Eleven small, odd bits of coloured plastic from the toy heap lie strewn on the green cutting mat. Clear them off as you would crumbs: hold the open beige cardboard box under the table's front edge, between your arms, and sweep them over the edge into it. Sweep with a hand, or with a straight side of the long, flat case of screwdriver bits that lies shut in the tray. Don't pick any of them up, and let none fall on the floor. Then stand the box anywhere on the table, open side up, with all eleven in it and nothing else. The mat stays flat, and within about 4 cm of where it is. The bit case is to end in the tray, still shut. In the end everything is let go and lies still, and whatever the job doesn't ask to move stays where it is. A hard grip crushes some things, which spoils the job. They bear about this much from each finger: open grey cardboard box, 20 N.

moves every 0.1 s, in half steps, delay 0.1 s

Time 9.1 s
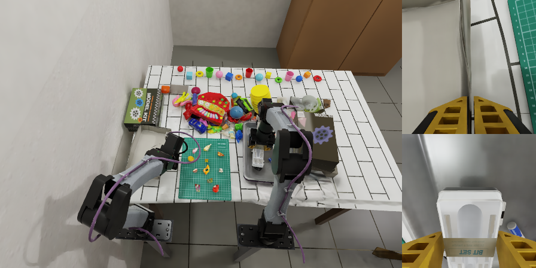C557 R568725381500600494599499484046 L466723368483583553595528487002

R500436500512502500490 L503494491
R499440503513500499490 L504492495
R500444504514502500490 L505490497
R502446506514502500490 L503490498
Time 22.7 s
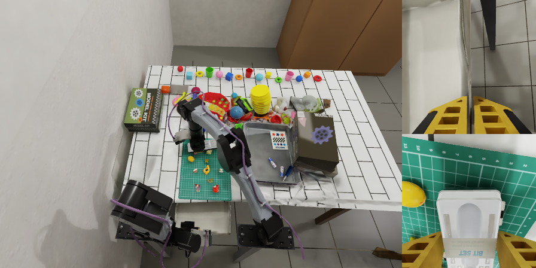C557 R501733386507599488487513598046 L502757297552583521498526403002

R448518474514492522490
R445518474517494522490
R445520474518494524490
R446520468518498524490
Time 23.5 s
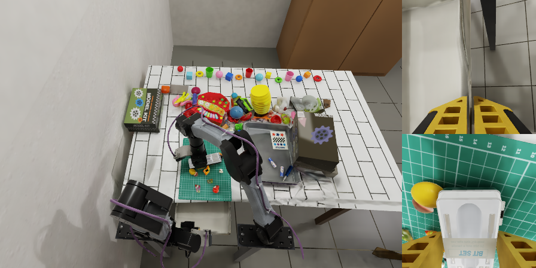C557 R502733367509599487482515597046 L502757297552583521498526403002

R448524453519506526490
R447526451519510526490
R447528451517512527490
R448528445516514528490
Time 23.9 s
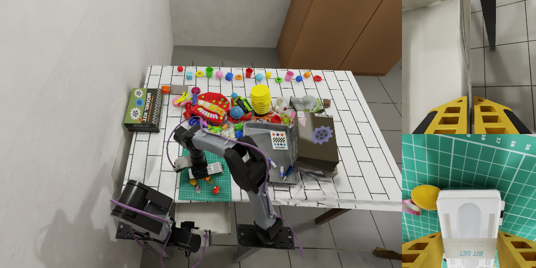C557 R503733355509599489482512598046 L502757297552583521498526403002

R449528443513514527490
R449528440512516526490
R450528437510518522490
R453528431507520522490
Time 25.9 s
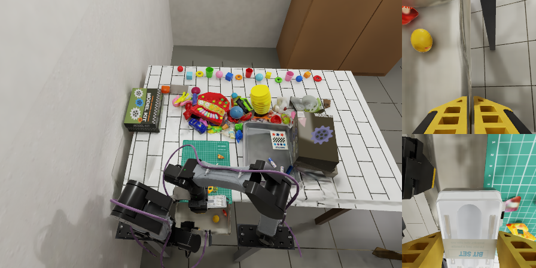C557 R505726320514599494502506600046 L502757297552583521498526403002

R445484529513502532490
R444486527513502532490
R445492526511502528490
R449498524510502527490
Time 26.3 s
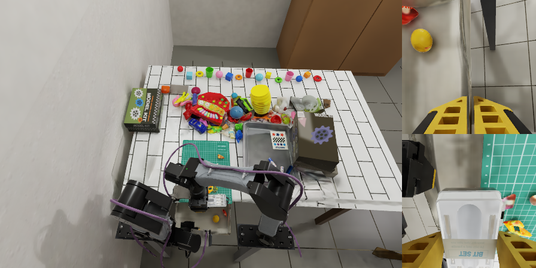C557 R504724320512599495502505600046 L502757297552583521498526403002

R454502520509500521490
R461502518508500519490
R470500512506500513490
R478500510505500511490
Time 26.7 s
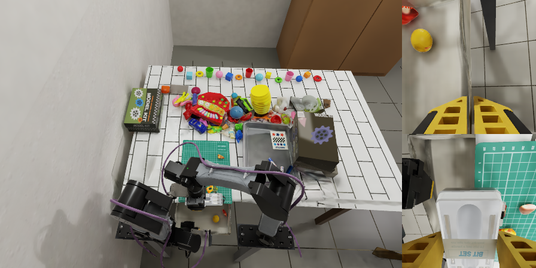C557 R501724322505600497502503600046 L502757297552583521498526403002

R485500507503500505490
R492500503
hold
hold
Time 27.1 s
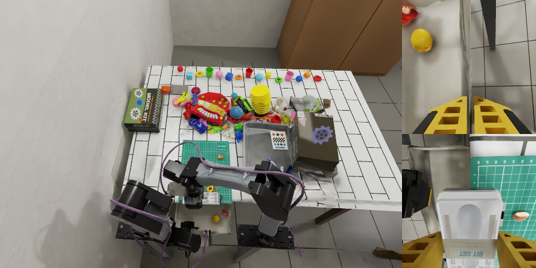C557 R498724323501600499502501600046 L502757297552583521498526403002

hold
R506500520500502500490
R512502540
R519504566500506500490
R523506580
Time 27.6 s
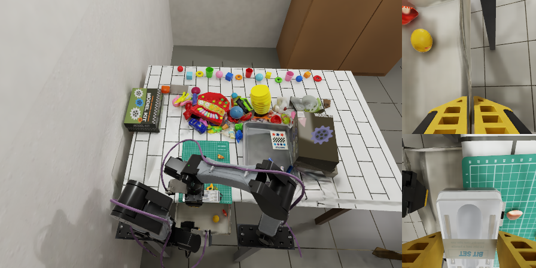C557 R499723327499600500505500600046 L502757297552583521498526403002

R523510583498502497490
R523518580497500495490
R527524578495498492490
R530526576493498493490
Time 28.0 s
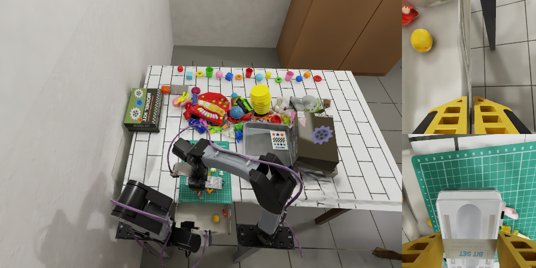C557 R501721342497600502511498599046 L502757297552583521498526403002

R530524576493498493490
R531524573493498493490
R531524570490498492490
R533526569490498492490
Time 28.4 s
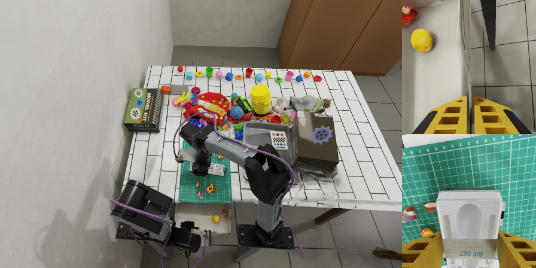C557 R504722357495600504515497599046 L502757297552583521498526403002

R535526565487500492490
R537528562486500490490
R536528560485500491490
R536530560485500491490
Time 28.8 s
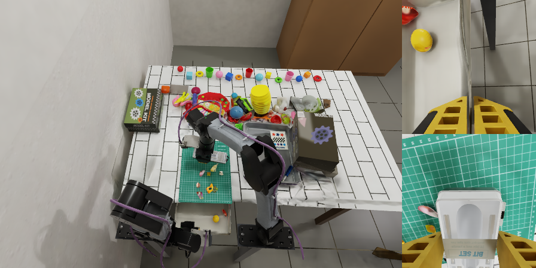C557 R508721372495600506518495598046 L502757297552583521498526403002

R538532559485500491490
R537534557483500492490
R535542551483500492490
R534550545482500490490
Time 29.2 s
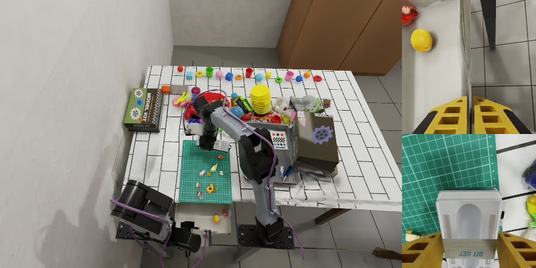C557 R511722387495600507522494597046 L502757297552583521498526403002

R528566518480500491490
R519578492480498491490
R514576474481496493490
R510572472484496494490
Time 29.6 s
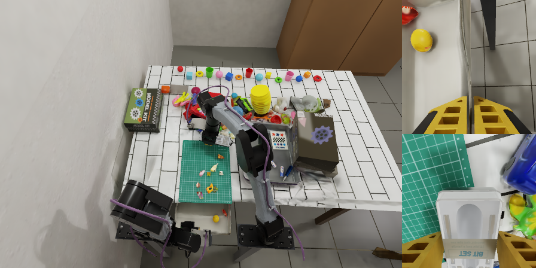C557 R514725394496600505523496597046 L502757297552583521498526403002

R507572474487496494490
R506566477488496496490
R501564473488498496490
R500560467488498496490
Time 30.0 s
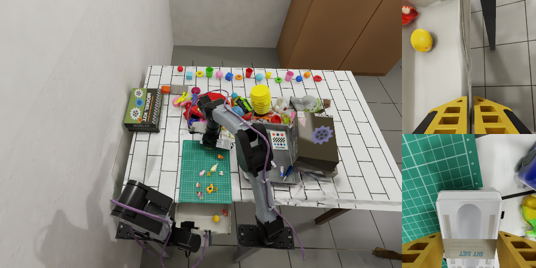C557 R515730392497600503523497597046 L502757297552583521498526403002

R498554449486500497490
R495544434484502498490
R488528419487504499490
R481516408490504499490
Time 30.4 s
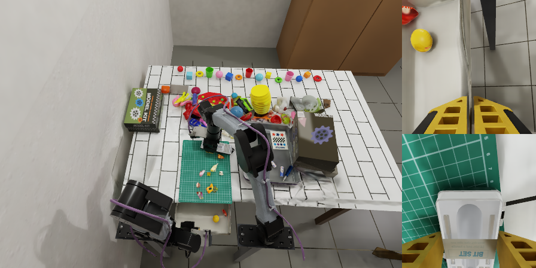C557 R516735388498600501524500597046 L502757297552583521498526403002

R477516398490504499490
R477516403492504498490
R481516405493504500490
R483516408493502500490
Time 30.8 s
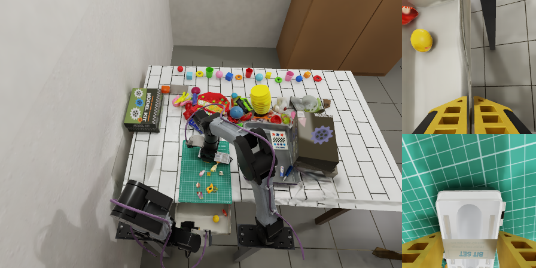C557 R513735377498600499524501597046 L502757297552583521498526403002

R486516404493502500490
R484516405493500500490
R485516403493498497490
R486516404493496497490
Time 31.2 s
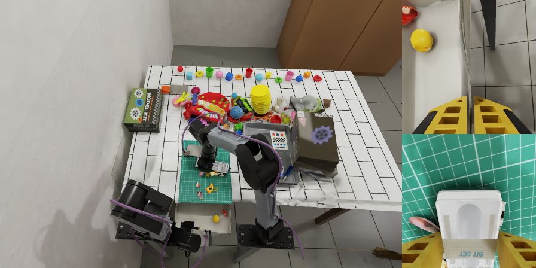C557 R510735364497600499524501597046 L502757297552583521498526403002

R487516406493496497490
R491516406493496497490
R491516406493494497490
R493516404493492497490
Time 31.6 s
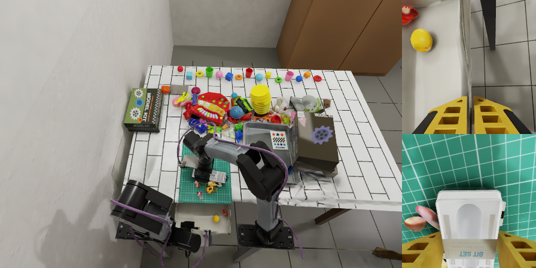C557 R506735352497600500520501598046 L502757297552583521498526403002

R493516404493490497490
R495518403493490497490
R494516406493488497490
R495516408493488497490
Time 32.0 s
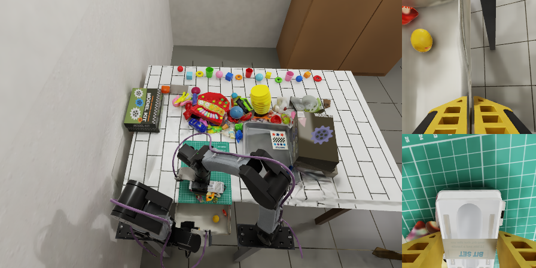C557 R503735339497600499512501599046 L502757297552583521498526403002

R498516413493486497490
R501516416495486496490
R503512424495492496490
R504508433498496497490
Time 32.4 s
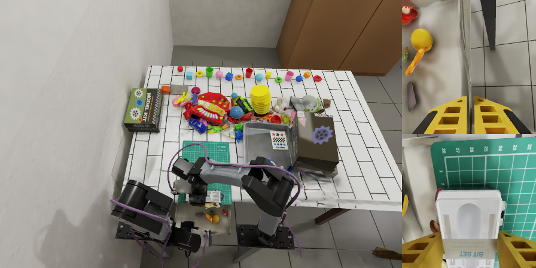C557 R500735328496600499504501600046 L502757297552583521498526403002

R508498442
R511488450500500496490
R515470471
R526454488499502491490
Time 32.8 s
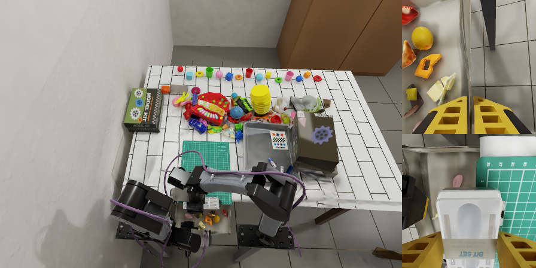C557 R498733321494600500501501600046 L502757297552583521498526403002

R529450500498502489490
R527448504499502491490
R527470501498502489490
R531488497497502488490
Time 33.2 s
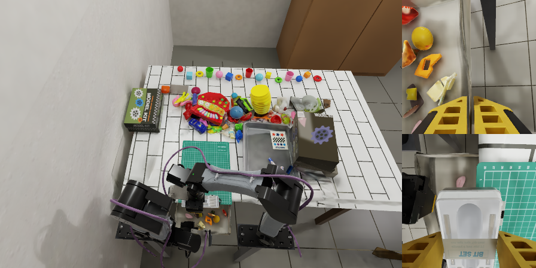C557 R497725321492600500501500600046 L502757297552583521498526403002

R530500495497500488490
R526502495498500489490
R522502498498500489490
R522502498499500491490
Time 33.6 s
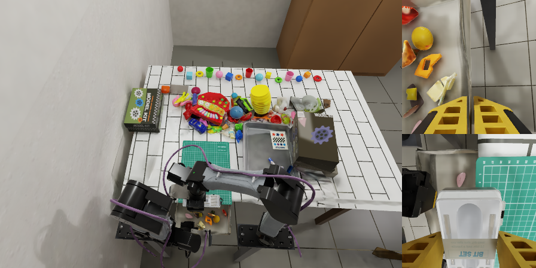C557 R499724321494600500502500600046 L502757297552583521498526403002

R519502497499500491490
R513502499
R509502499
R506502501
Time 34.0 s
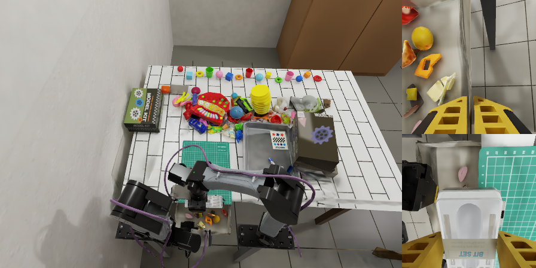C557 R501724320497600498502502600046 L502757297552583521498526403002

R501502502
R501500502
hold
hold
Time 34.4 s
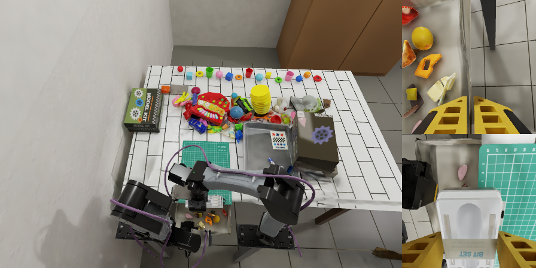C557 R501724320498600499502502600046 L502757297552583521498526403002

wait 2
R513494513500510500490 L503500479
R528486525501520502490 L506500458
R546476542501534502490 L511498433500500500500
R558470546501542502490 L518496421
